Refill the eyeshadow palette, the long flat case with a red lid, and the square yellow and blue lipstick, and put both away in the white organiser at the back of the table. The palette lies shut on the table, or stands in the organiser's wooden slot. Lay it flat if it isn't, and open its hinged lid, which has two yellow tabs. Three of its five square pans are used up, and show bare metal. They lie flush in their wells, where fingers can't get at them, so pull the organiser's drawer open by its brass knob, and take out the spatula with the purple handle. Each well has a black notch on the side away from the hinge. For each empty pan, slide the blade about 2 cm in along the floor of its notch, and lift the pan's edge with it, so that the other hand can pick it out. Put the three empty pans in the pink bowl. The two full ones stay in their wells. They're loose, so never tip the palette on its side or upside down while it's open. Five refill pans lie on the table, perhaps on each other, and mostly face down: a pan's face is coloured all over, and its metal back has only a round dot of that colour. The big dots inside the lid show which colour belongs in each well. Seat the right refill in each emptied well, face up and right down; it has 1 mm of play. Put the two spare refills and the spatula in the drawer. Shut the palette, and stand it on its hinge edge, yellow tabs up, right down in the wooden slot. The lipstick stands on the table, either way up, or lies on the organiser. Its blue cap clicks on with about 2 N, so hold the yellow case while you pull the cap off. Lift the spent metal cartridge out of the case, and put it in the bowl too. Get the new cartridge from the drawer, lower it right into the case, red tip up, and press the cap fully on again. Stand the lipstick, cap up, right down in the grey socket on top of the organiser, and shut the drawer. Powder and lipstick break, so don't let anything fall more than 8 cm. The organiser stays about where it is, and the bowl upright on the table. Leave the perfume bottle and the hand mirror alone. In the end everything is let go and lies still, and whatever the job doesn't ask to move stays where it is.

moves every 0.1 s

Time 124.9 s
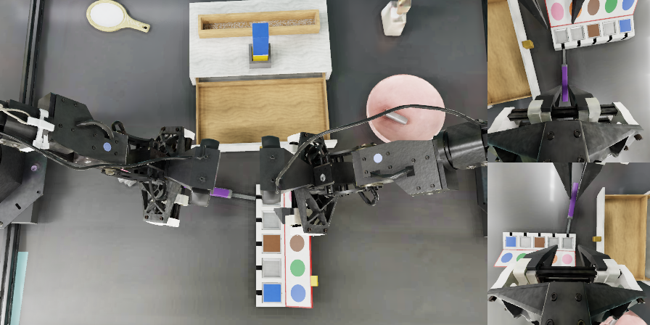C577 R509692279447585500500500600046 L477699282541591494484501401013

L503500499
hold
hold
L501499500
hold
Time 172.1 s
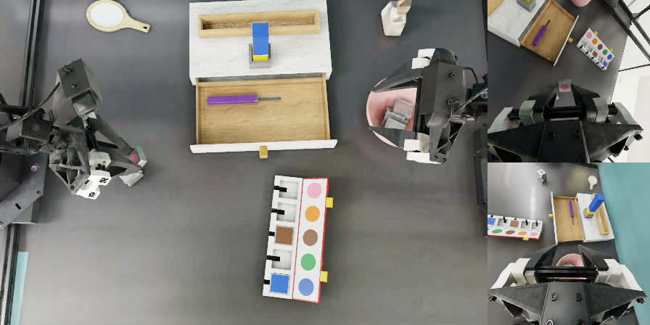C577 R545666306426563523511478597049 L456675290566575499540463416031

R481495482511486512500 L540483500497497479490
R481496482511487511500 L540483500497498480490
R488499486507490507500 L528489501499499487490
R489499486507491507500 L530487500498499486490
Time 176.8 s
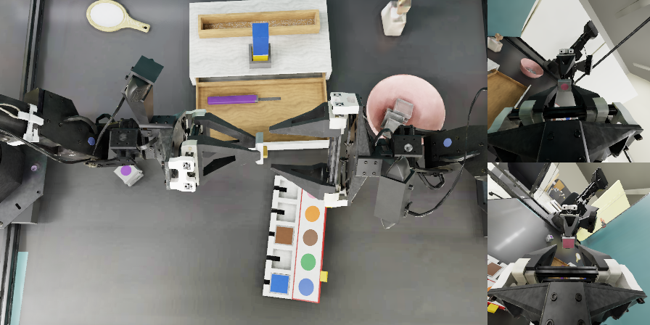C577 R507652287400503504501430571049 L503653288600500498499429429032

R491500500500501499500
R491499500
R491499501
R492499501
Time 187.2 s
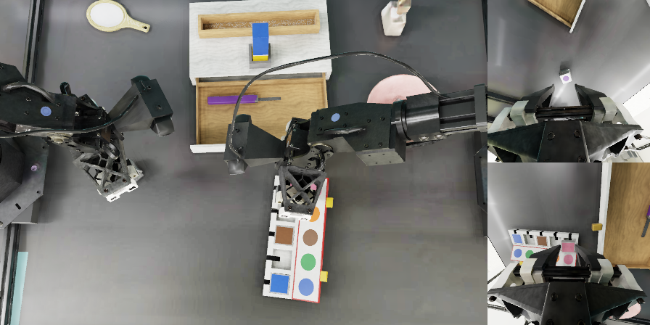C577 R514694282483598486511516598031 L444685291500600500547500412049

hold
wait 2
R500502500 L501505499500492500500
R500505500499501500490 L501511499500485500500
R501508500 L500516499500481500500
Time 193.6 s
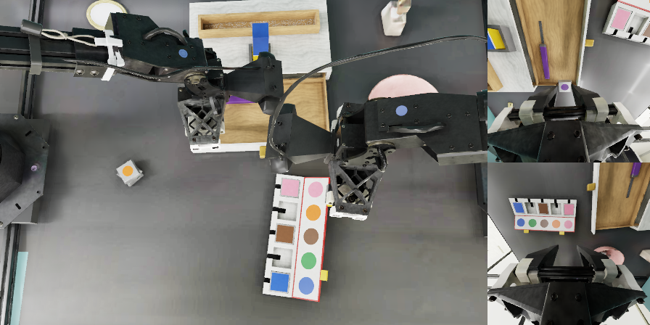C577 R533674282496600495513506599041 L480691311498600500505500400031

R502501503 L513512510500503498490
R501500502 L512509510
L509506508
L507505506
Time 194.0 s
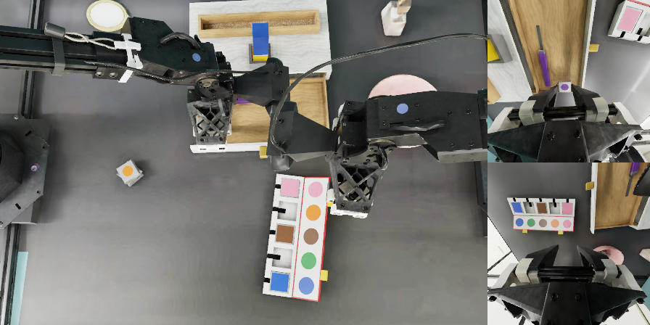C577 R533674282496600495513506599041 L483696312497600500503500400031

L506503505
L505503505
L504503505
L502504504
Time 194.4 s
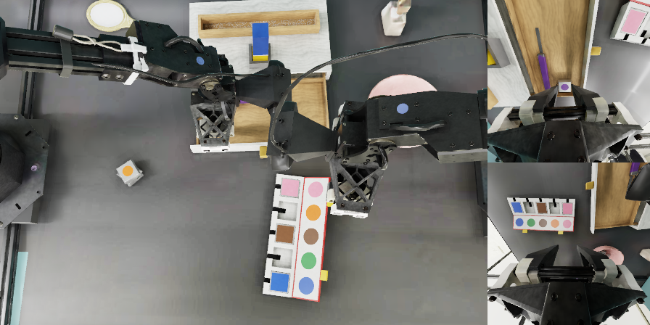C577 R533674282496600495513506599041 L484699313498600500503500400031

L501502504
L501499504
L500498504
L500497504
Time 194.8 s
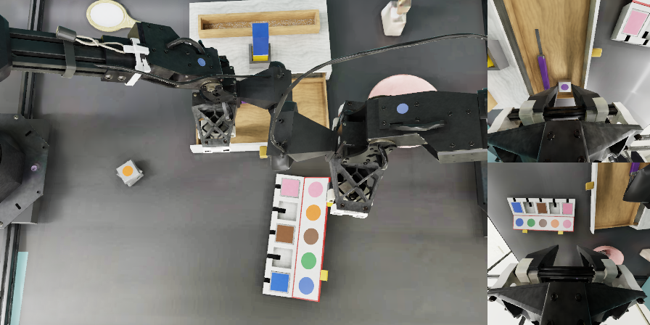C577 R533674282496600495513506599041 L484700313498600500503500400031

L500496504
L499497504
L500496503
L500497501
L501496501
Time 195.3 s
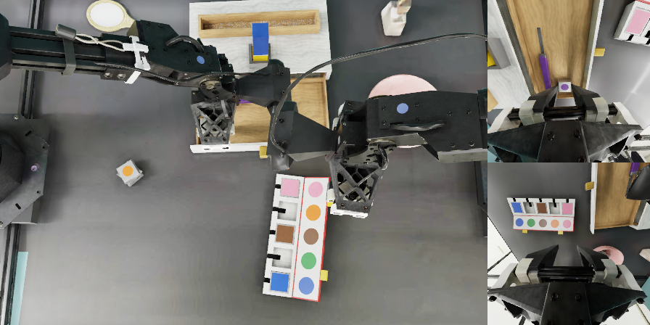C577 R533674283496600495513506599041 L484700314498600500503500400031

L501496501
L501497500
L501497501
hold
hold
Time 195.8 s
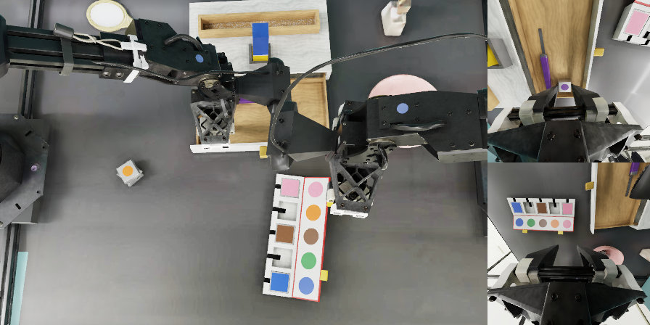C577 R533674283496600495513506599041 L484699314499600500503500400031

hold
hold
L500500499500501500514
L500499499500501500512
L500482499500500500508
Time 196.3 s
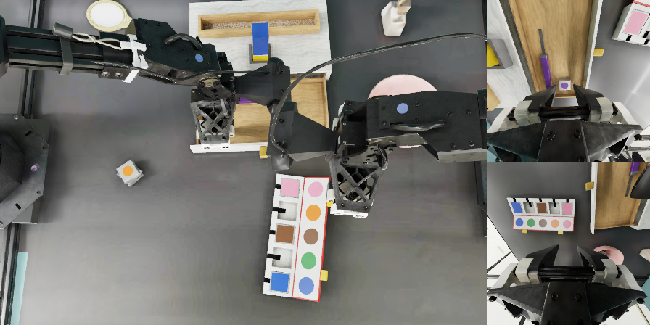C577 R533674283496600495513506599041 L484698314499600500502500400041

L500465499
L498460496500498500500
L496464494500496499500
L484476487501491499508
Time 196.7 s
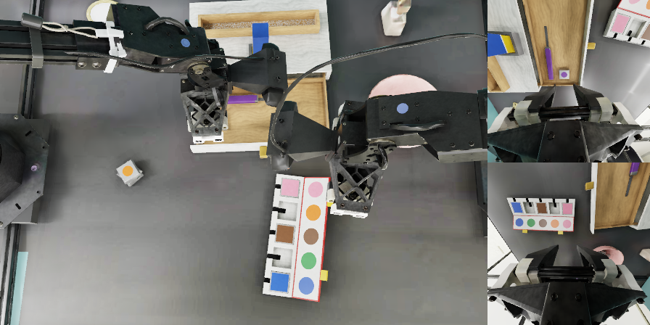C577 R533674283496600495513506599041 L481686313499600500507500400043

L475485481501487499508
L478495483500490500505
L476499481500491501500
L471500480500488501500
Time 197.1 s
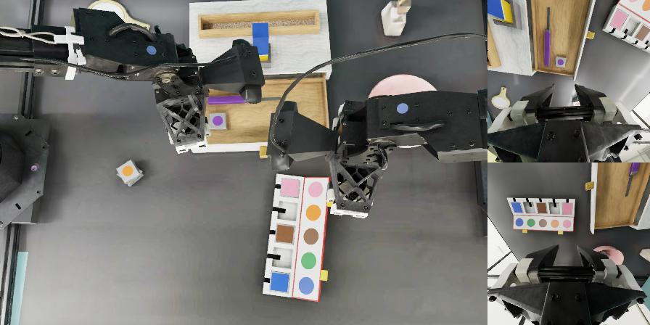C577 R533674283496600495513506599041 L472683308500600501522501403049

L472499481500489501500
L471499479500489501500
L468500478500487501500
L469500479500488501500
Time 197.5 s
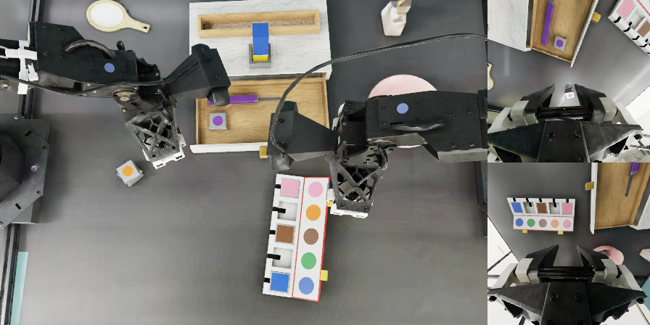C577 R533674283496600495513506599041 L462681302501600501538500408049

L468501479500489501500
L467501479500489501500
L469502480500490502500
L478503486500494502500
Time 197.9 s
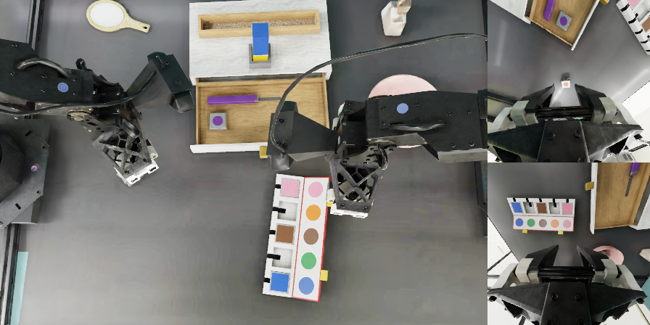C577 R533674283496600495513506599041 L452679296502600500551499414049

L482509488500496503500
L484513490500496503500
L485514490500497503500
L488513491500498502500
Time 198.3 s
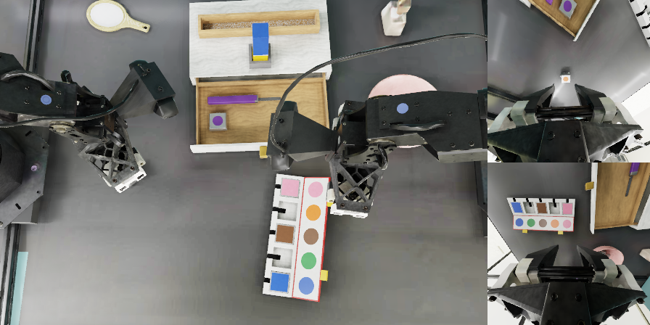C577 R533674283496600495513506599041 L447681293501600500556499417049

L492510494
L495511496
L497512498
L498514498
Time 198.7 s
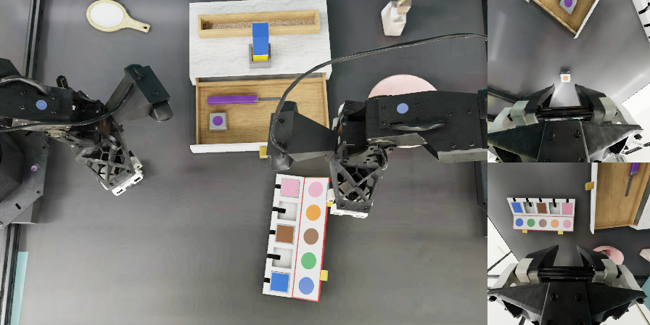C577 R533674283496600495513506599041 L446683292503600500556499417049

L498515498500500503500
L497517497500500503500
L496515497500500504500
L497511498500501504500
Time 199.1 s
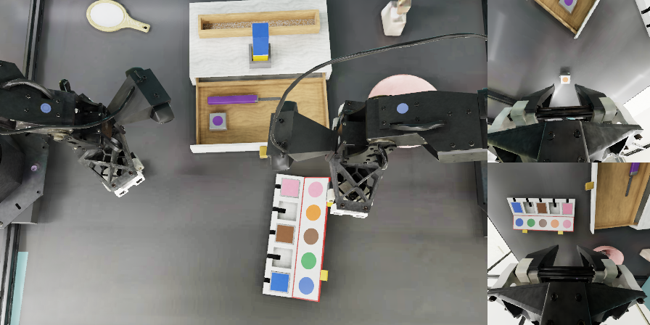C577 R533674283496600495513506599041 L446685292503600500557498418049

L497509498500501504500
L497509498500501504500
L497508498500501503500
L497508498500501503500
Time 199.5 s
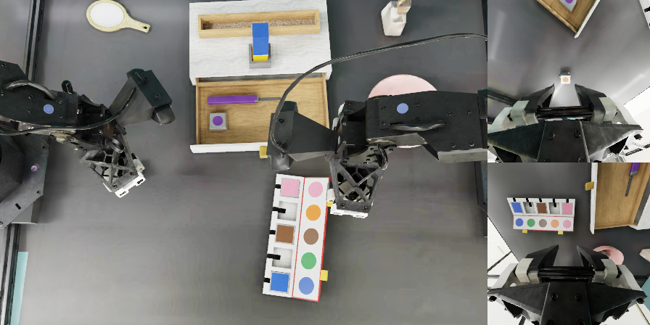C577 R533674283496600495513506599041 L446686292502600500557499418049

L498506498
L499504499
L499502499
hold
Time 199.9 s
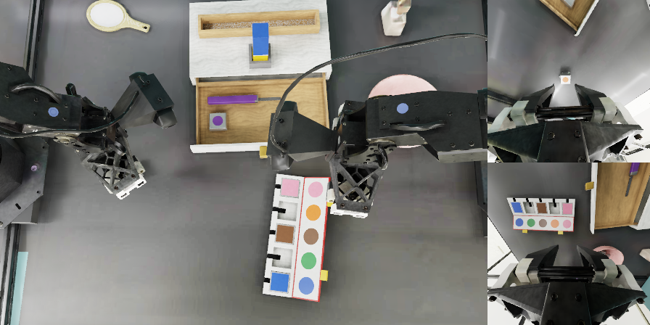C577 R533674283496600495513506599041 L445687291500600500556500417049

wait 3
L500509500
L499516500
L499518499
L499514499
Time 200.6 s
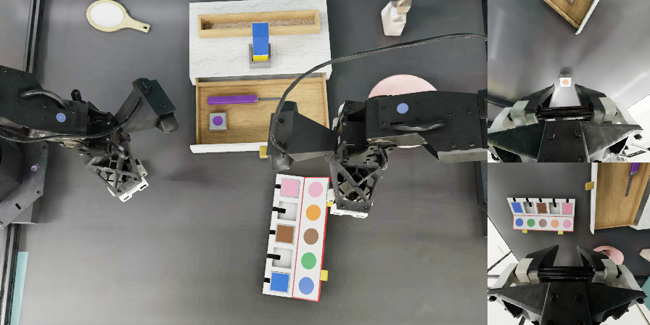C577 R533674283496600495513506599041 L445692291500600500556500417049

L500511500
L500510500500501500500
L499509500
L499508500
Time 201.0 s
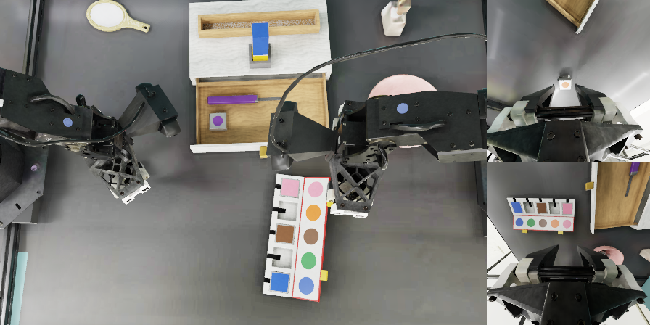C577 R533674283496600495513506599041 L445695291500600500556500417049

L499508500
L500508500
L499505500
L499503500
